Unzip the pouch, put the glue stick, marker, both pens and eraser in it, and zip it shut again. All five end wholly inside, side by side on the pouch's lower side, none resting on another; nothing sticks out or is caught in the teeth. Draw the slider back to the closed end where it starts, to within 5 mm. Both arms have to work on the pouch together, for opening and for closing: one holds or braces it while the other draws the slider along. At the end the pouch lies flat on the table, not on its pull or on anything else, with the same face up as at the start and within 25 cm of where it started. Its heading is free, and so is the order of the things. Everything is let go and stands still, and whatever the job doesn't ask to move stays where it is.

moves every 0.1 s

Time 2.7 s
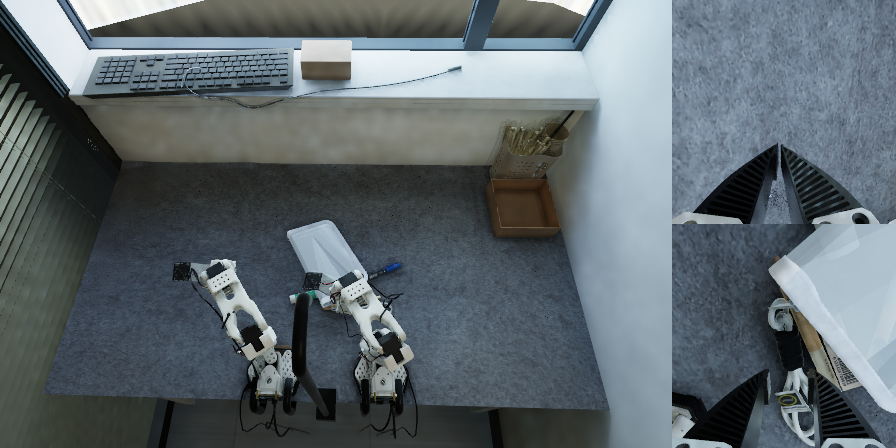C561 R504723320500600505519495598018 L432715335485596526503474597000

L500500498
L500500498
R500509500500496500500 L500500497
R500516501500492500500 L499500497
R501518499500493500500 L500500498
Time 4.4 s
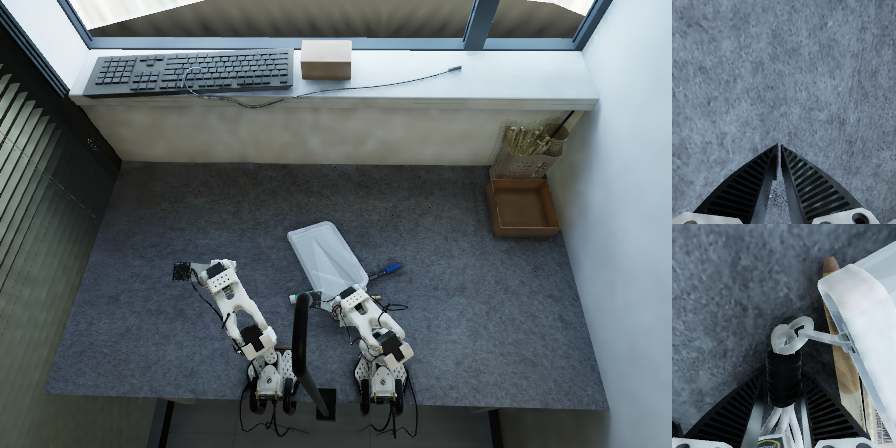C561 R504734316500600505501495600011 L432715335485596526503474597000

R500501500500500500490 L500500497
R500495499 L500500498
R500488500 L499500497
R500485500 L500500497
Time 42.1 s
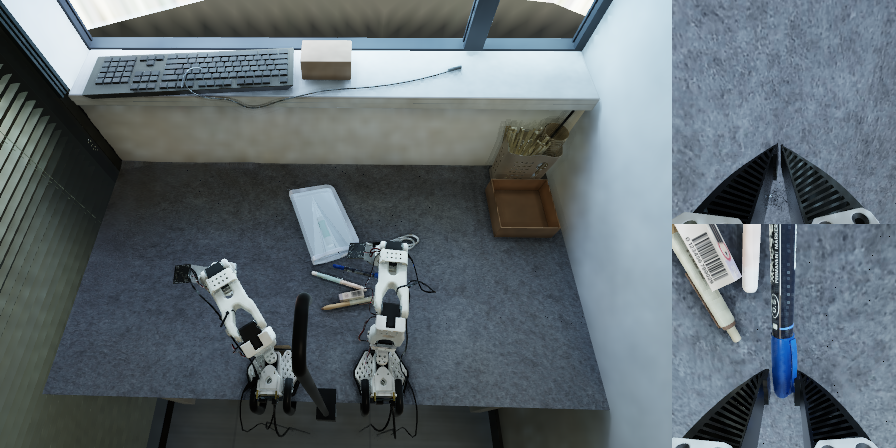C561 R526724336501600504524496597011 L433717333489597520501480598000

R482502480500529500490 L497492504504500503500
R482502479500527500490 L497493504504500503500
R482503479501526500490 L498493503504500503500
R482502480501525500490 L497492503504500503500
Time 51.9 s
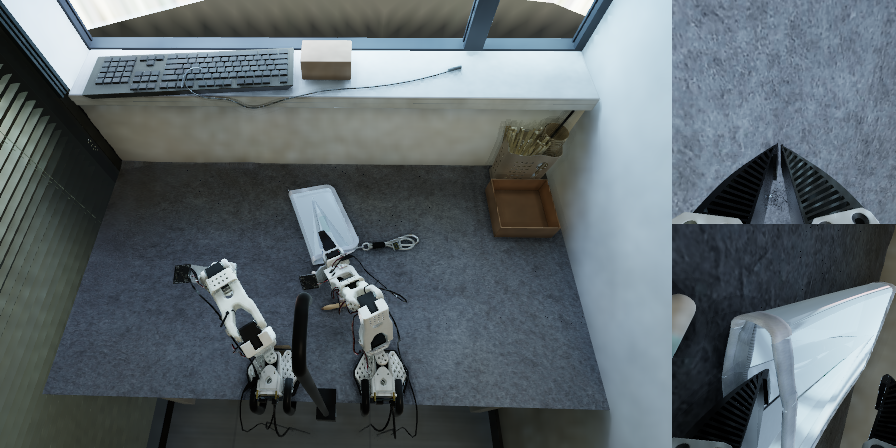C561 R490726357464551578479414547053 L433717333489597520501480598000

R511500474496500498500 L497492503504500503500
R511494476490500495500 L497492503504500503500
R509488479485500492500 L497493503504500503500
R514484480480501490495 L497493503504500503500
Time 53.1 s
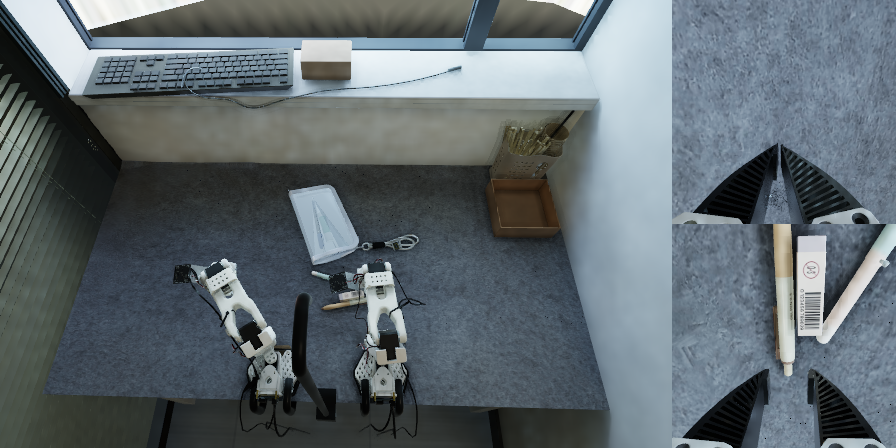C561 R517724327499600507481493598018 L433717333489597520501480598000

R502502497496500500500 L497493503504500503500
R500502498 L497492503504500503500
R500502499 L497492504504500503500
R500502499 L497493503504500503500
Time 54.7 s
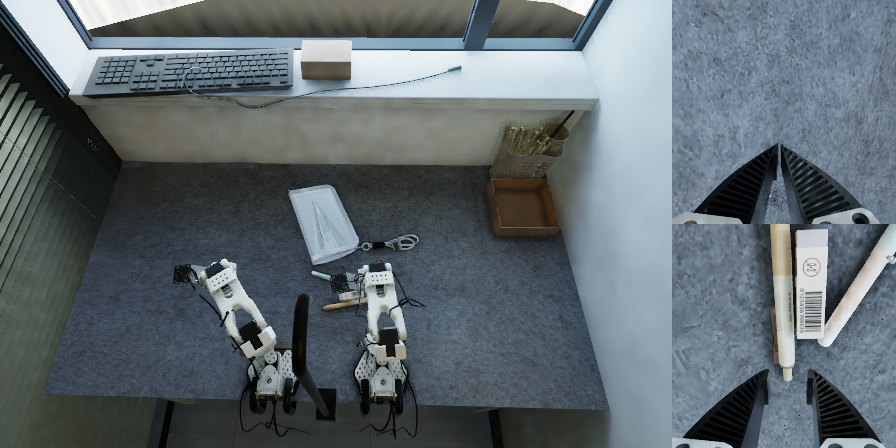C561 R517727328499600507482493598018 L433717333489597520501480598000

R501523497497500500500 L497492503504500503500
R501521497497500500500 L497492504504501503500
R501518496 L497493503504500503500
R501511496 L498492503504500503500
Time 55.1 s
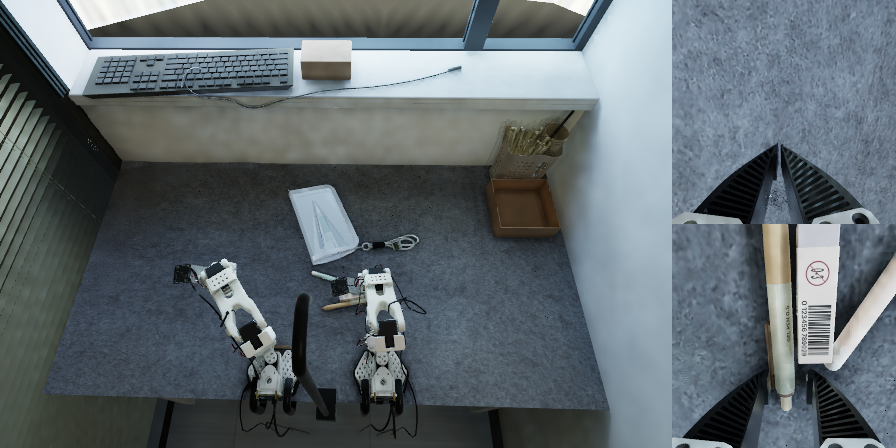C561 R517733328499600507482493598018 L433717333489597520501480598000

R501505497 L497492504504500503500
R500505497498499500482 L497493504504500503500
R501505497498499500482 L498493503504500503500
R501506496497499500490 L498493503504500503500
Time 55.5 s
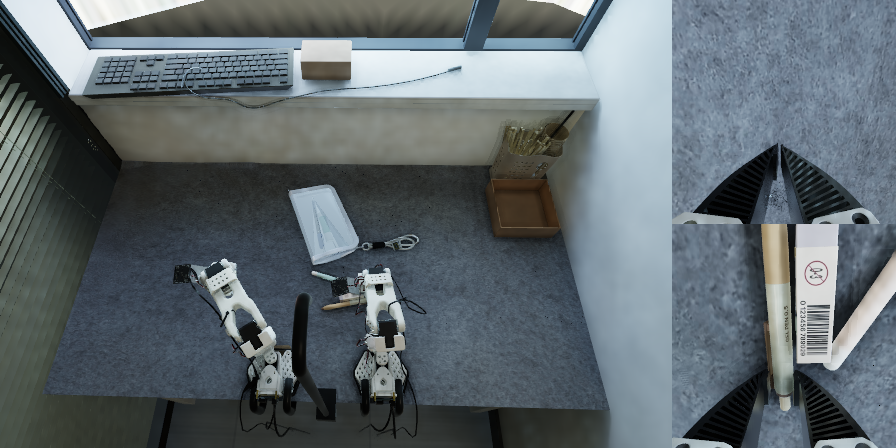C561 R517733328499600507481493598010 L433717333489597520501480598000

R500506496497499500490 L497492504504501503500
R501505496497500500490 L497492504504501503500
R501494496 L497493503504500503500
R500483496 L498493503504500503500
R500479499 L498492503504500503500
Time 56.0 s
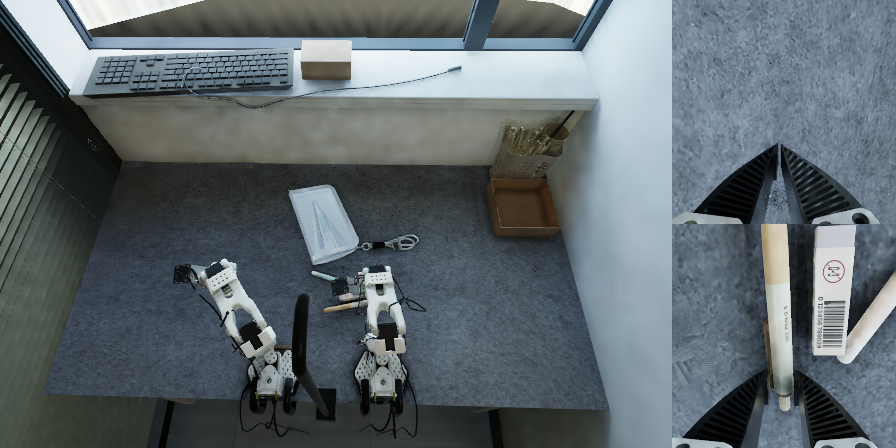C561 R518730326499600502482498598010 L433717333489597520501480598000

R500478502 L497492503504500503500
R500488500 L497493504504501503500
R500497502 L497493503504500503500
L497492503504500503500
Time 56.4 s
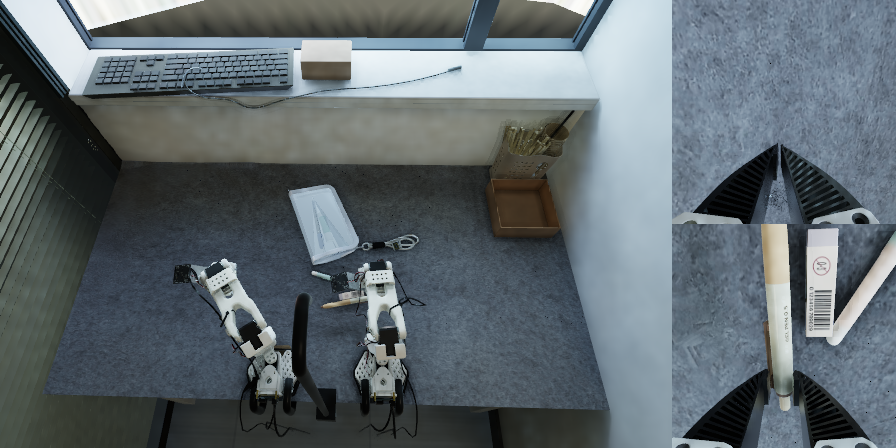C561 R518725326499600503481497598010 L433717333489597520501480598000

L497492504504500503500
L497493503504500503500
L497493503504500503500
L497492504504500503500
L497492504504500503500
L497492503504500503500
L498493503504500503500
L497493503504500503500
L497492503504500503500
L497492504504500503500
R499500499501506500490 L497492503504500503500
R498500498500512500490 L498492503504500503500
R496500496500522500490 L497493503504500503500
R494500495501530500490 L497493504504500503500
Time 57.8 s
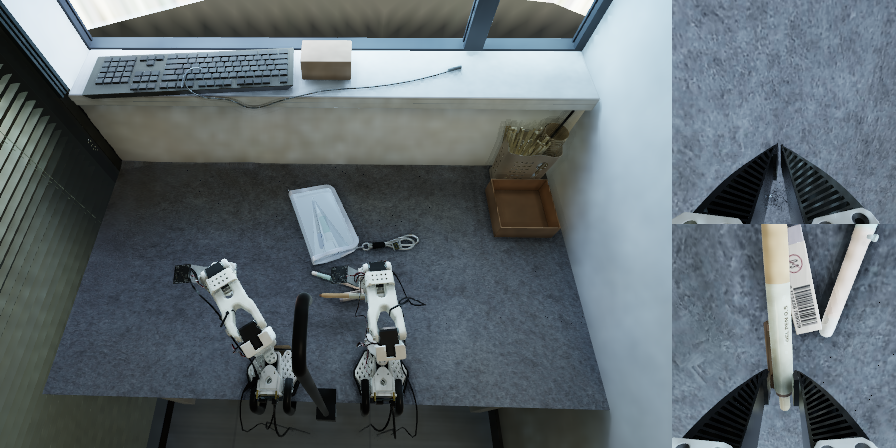C561 R517725326500600505509495599010 L433717333489597520501480598000

R493500494500531500490 L498493503504500503500
R493501493500533500490 L497492503504500503500
R493501492500534500490 L497492504504500503500
R493501492499533500490 L497492503504500503500
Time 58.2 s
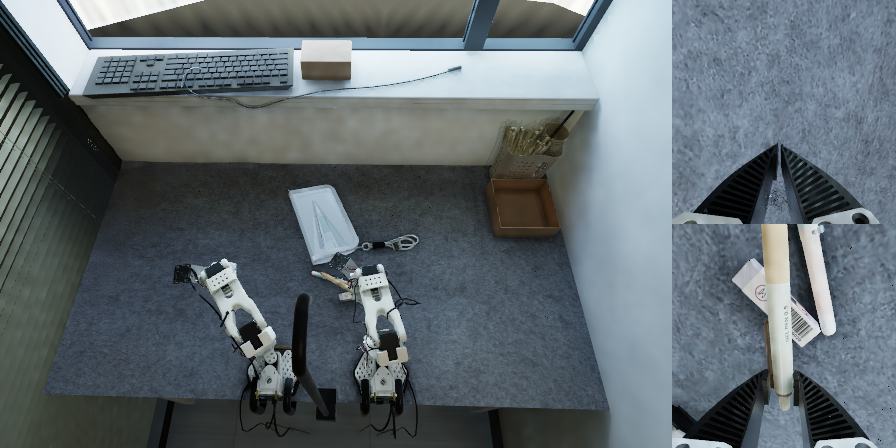C561 R515725324502600506558494581010 L433717333489597520501480598000

R493500493499533500490 L497492503504500503500
R493500493500534500490 L497493503504500503500
R494500493500532500490 L497493503504500503500
R494501493499528500490 L498492504504500503500
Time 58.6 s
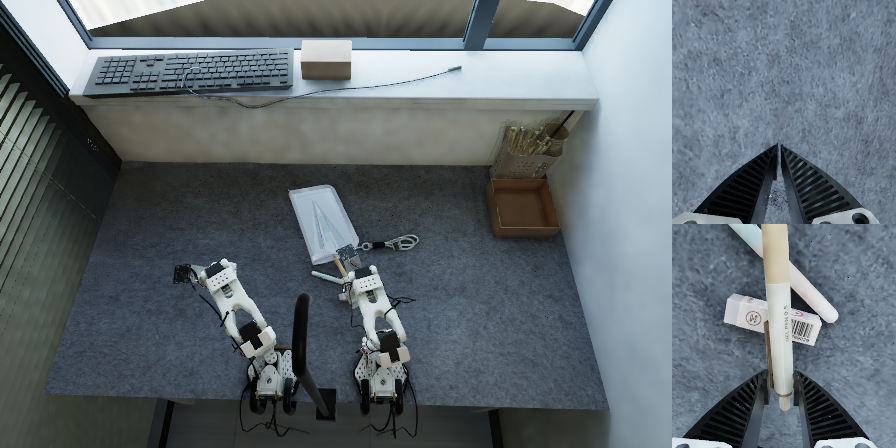C561 R513725323504600505588495547010 L433717333489597520501480598000

R495502494498523499490 L497492503504500503500
R497503495497518499490 L497492503504500503500
R497506502496510498490 L498493503504500503500
R496509509494503497490 L498493503504500503500
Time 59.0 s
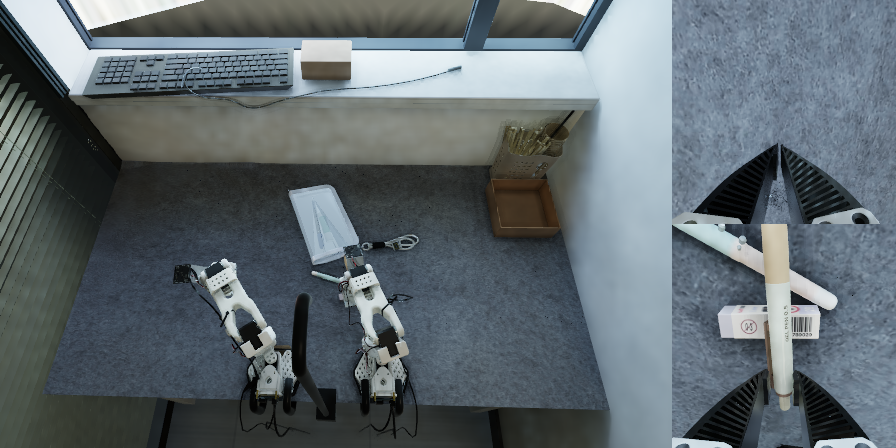C561 R512726321506600499597494521010 L433717333489597520501480598000

R494507519497500499490 L497492504504500503500
R492505526 L497492504504500503500
R491505529502500501490 L498493503504500503500
R491505531504500501490 L498493503504500503500
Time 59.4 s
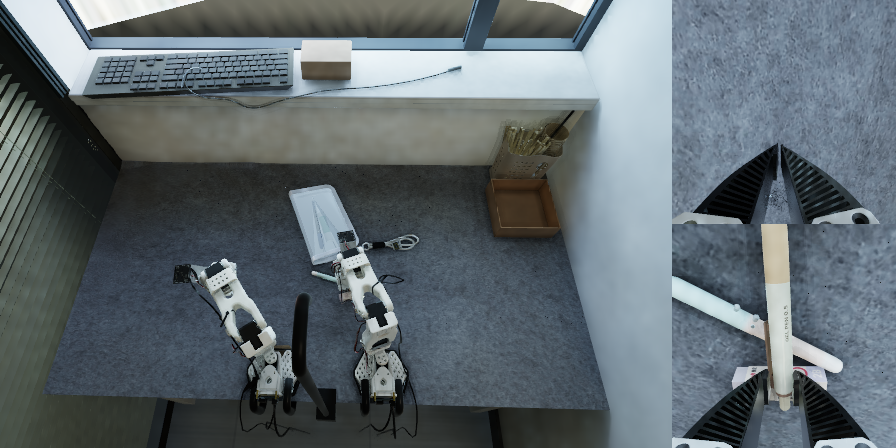C561 R508729332507600498597494522010 L433717333489597520501480598000

R492505529503500501490 L497492504504500503500
R494504528503500501490 L497493504504501503500
R494504526 L497493503504500503500
R494504524501500500490 L497492503504500503500
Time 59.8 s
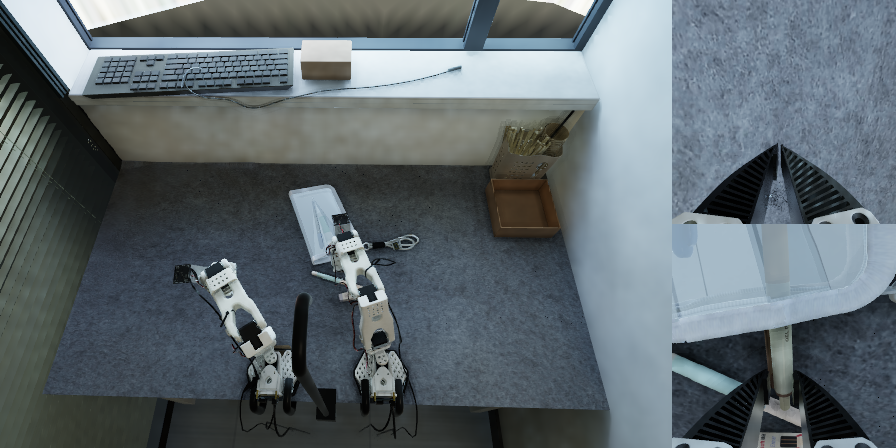C561 R505730345505600504598495522010 L433717333489597520501480598000

R496504519 L497492504504500503500
R497505513501500500490 L498492503504500503500
R498503506 L497492503504500503500
L497493504504500503500
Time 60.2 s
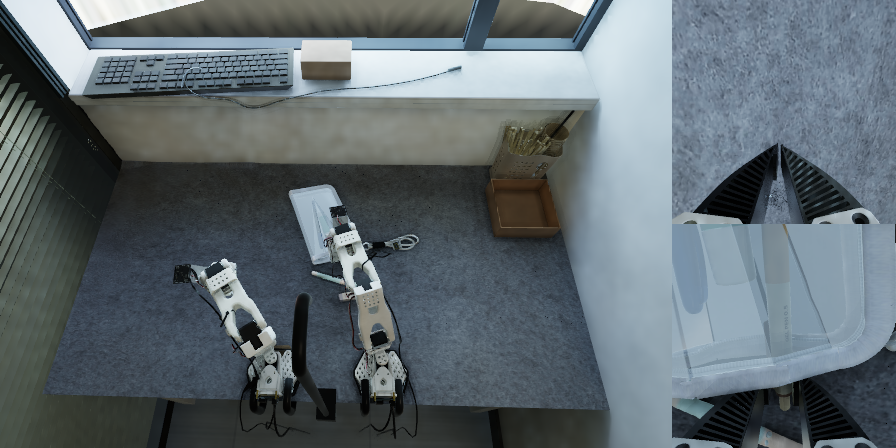C561 R504731350504600506598495521010 L433717333489597520501480598000

R501502498 L498493503504500503500
R500502498 L497492503504500503500
R500502498 L497492504504500503500
R501502499 L498493503504500503500
R500502498 L497493503504500503500
R500502498 L497492504504500503500
R501502498 L497492503504500503500
R500502498 L497492503504501503500
R501502499 L498493504504500503500
R500502498 L498493503504500503500
L497492503504500503500
R500502498498500500514 L497492504504500503500
R500502498498500500511 L497493504504500503500
R501502499499500500508 L498493503504500503500
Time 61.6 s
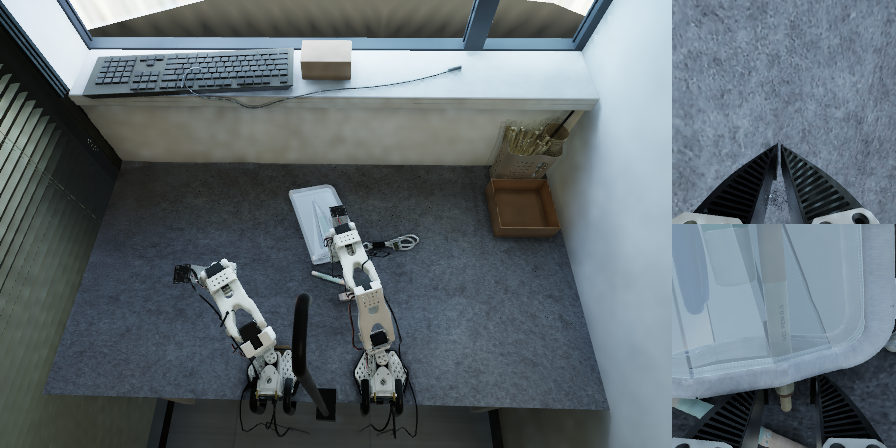C561 R504731350504600506598495522019 L433717333489597520501480598000

R500502498 L497492503504500503500
R500502498 L497492504504501503500
L498493503504500503500
R502492493 L498493503504500503500
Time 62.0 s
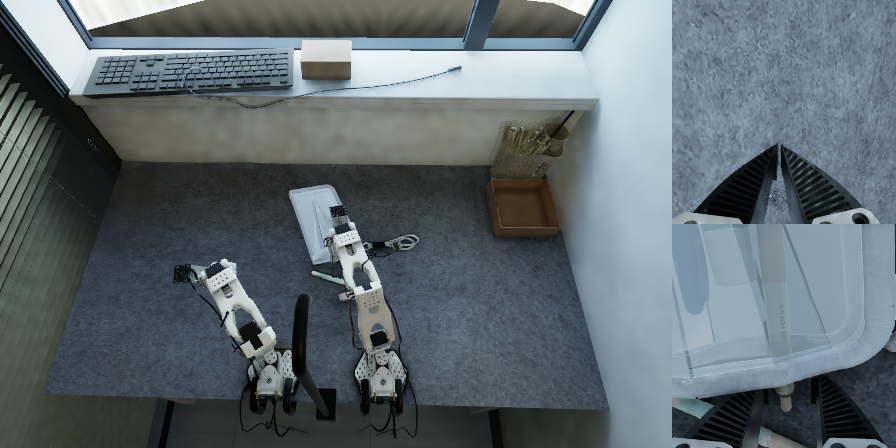C561 R504731349504600506597495522020 L433717333489597520501480598000

R504485488 L497492504504500503500
R503484489504488501500 L497493503504500503500
R502488490508477501500 L497492503504500503500
R500494494514468501511 L497492504504500503500
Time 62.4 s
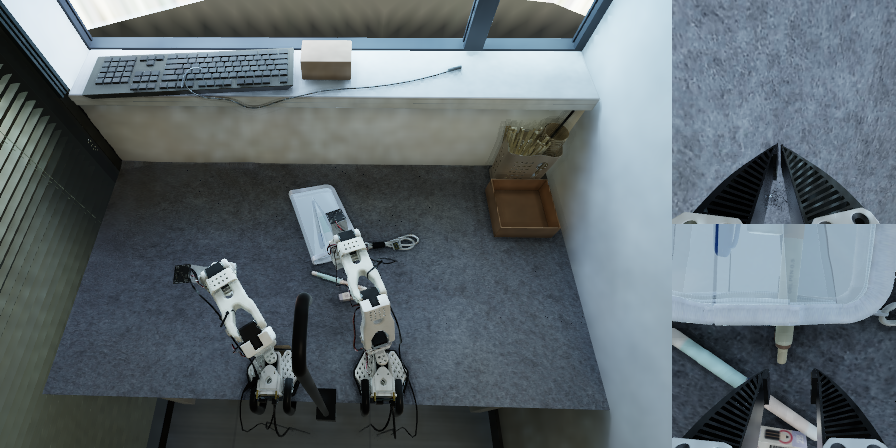C561 R505725346501599515589493545022 L433717333489597520501480598000

R499500497518461499511 L498493504504500503500
R499502497519460496513 L498492503504500503500
R498501496520461494508 L497492503504501503500
R498501497522462491511 L497492503504501503500
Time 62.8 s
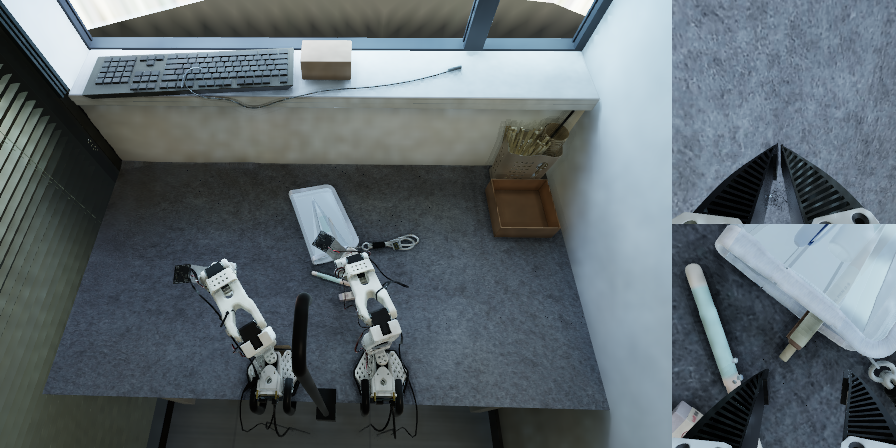C561 R504725346490590541546467582037 L433717333489597520501480598000

R498501497522463489508 L498493504504500503500
R498501496522466486511 L498493503504500503500
R499501497523468485507 L497492503504500503500
R499503498519475486508 L497492504504500503500
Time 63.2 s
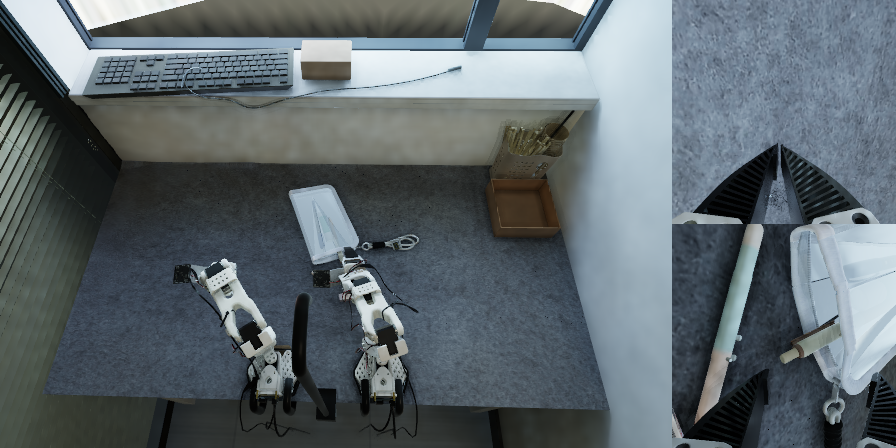C561 R503725345480576562493436576050 L433717333489597520501480598000

R500505498514482488505 L498493504504500503500
R500509501508491494500 L498493503504500503500
R500515503 L497492503504501503500
R500513500 L497492504504501503500
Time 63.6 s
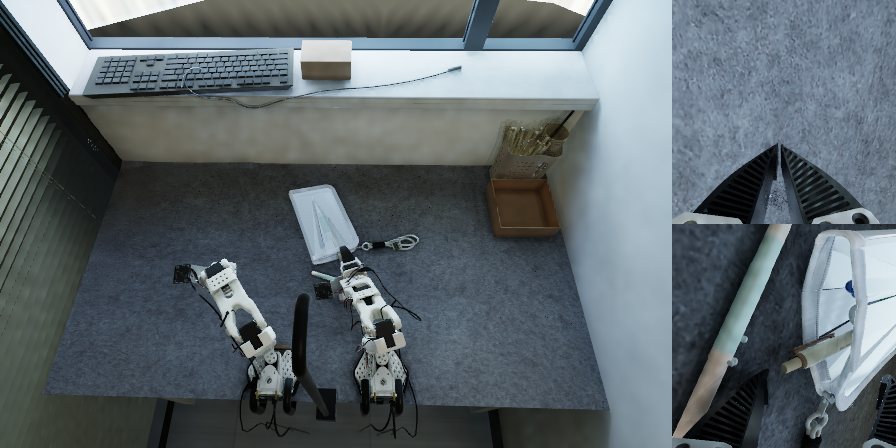C561 R502728346478569569479428566053 L433717333489597520501480598000

R501506498 L497493504504500503500
R500502499 L498493503504500503500
R500502499 L497492503504500503500
R501502499 L497492503504500503500
R501502499 L498492504504500503500
R501502499 L497493504504500503500
R500502499 L497493503504500503500
R500502499 L497492503504500503500
R500502498 L497492504504500503500
R500502499 L498493503504500503500
R500502499 L498493503504500503500
R501502498 L497492503504500503500
R498501504501499500500 L497492503504500503500
R496499509503499500500 L497493503504500503500
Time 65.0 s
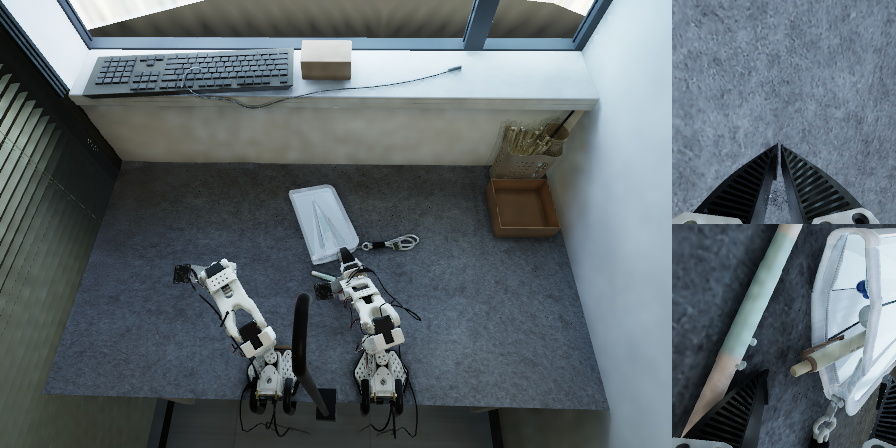C561 R502729347478570568479429567053 L433717333489597520501480598000

R495499514505499501500 L498493503504500503500
R494498517507500502500 L497492504504500503500
R494498516508500503500 L498493504504500503500
R494496517509500503500 L497493503504500503500
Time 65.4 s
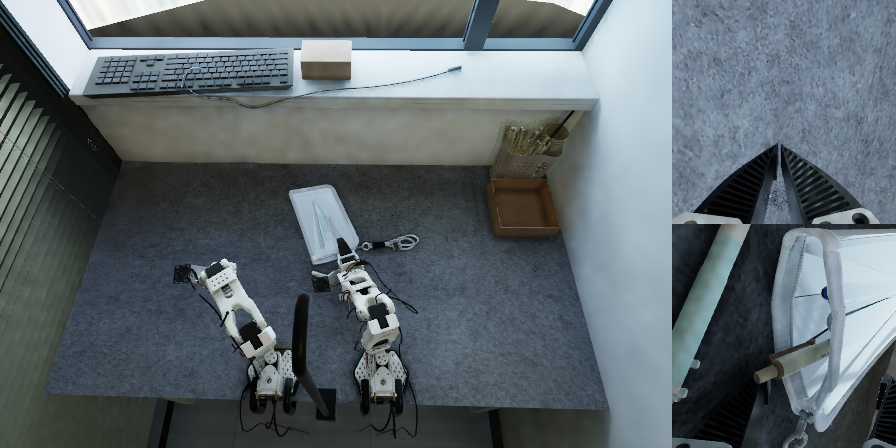C561 R500728354476561575481421558053 L433717333489597520501480598000

R494498516508500503500 L497492504504501503500
R494499515507500502500 L497492504504500503500
R494500515505500502500 L498493503504500503500
R495500515505500502500 L498493503504500503500
